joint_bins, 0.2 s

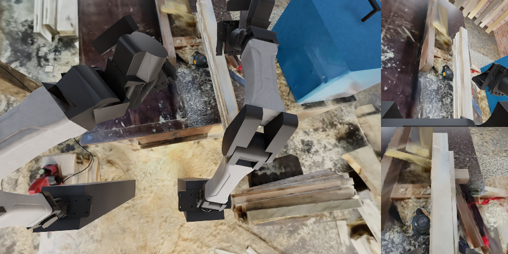R joints -12 119 110 -34 -14 -14, 543 -332 159, 74 9 -66, 13 -99 2, 68. L joints -51 104 104 -37 -29 -62, 361 -113 257, 82 -23 -53, 13 -82 56, 47. Camera 91 -124 655, 28 -12 -95, -3 -99 11

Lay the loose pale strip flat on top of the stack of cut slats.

done
